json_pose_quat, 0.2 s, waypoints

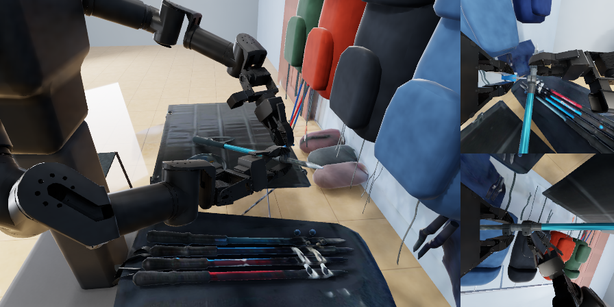R 586 -58 201, 85 53 -2, -16 30 94, 29. L 608 23 193, 34 -69 -64, -38 53 -76, 18. Camera 384 -659 627, 7 83 -56, 100 -8 0
{"right": {"position": [0.586, -0.058, 0.201], "rotation": [0.440, 0.236, 0.674, 0.544], "gripper": 0.029}, "left": {"position": [0.608, 0.023, 0.193], "rotation": [0.073, -0.250, 0.871, -0.415], "gripper": 0.018}}

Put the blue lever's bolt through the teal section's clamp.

{"right": {"rotation": [0.441, 0.236, 0.674, 0.544], "gripper": 0.000}, "left": {"position": [0.605, 0.022, 0.192], "rotation": [0.073, -0.252, 0.871, -0.416], "gripper": 0.000}}
